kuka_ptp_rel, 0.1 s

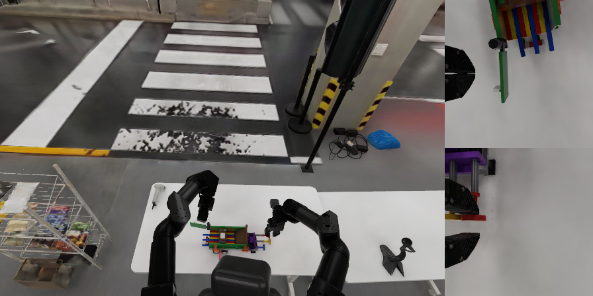R joints -80 -38 110 -63 -137 49 -36, 461 -269 68, -1 1 -100, -2 -100 -1, 25. L joints -91 7 -114 -35 -30 -68 -50, 534 137 190, 3 17 -98, 21 96 18, 0. Camera -95 78 1398, 69 -4 -72, -2 -100 3

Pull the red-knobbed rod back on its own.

R: PTP_REL {A1 0.02, A2 -0.05, A3 -0.01, A4 -0.14, A5 -0.03, A6 -0.05, A7 -0.06}
R: GRIP(24.1)
